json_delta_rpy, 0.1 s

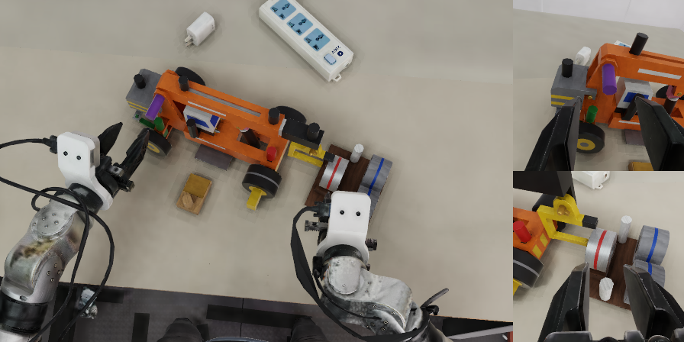R 308 -85 104, 85 5 -53, 7 -100 1, 25. L 350 214 148, 93 -28 -25, -23 -95 21, 41. Camera 60 -6 935, 32 5 -95, 15 -99 0

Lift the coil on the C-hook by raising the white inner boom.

{"right": {"position": {"x": 6.6, "y": -0.6, "z": 7.6}, "rotation": {"roll": 0.0, "pitch": 0.2, "yaw": 6.2}, "grip": 0.31}, "left": {"position": {"x": 0.2, "y": -0.4, "z": 0.1}, "grip": 0.48}}
